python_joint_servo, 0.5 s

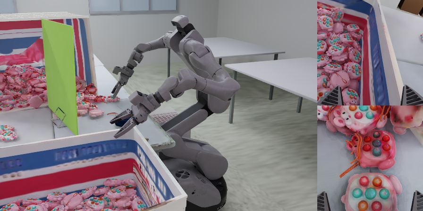R joints -129 -59 64 -138 108 -41 -41, 351 -435 44, 53 -9 -84, -18 -98 0, 119. L joints 78 57 -48 -112 -91 62 5, 530 443 170, 78 -23 -59, -3 -95 32, 87. Base. Camera 794 1738 760, -33 -88 -34, -94 35 0
right.servo_j([-2.254, -1.035, 1.110, -2.407, 1.877, -0.720, -0.711])
right.gripper.move(0.119)
left.servo_j([1.363, 0.992, -0.833, -1.958, -1.582, 1.080, 0.085])
left.gripper.move(0.087)
base.move(0.000, 0.000, 0.000)

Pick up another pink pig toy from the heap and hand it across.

right.servo_j([-2.238, -1.089, 1.011, -2.353, 1.808, -0.651, -0.679])
right.gripper.move(0.117)
left.servo_j([1.401, 1.144, -0.828, -2.015, -1.962, 1.103, 0.226])
left.gripper.move(0.088)
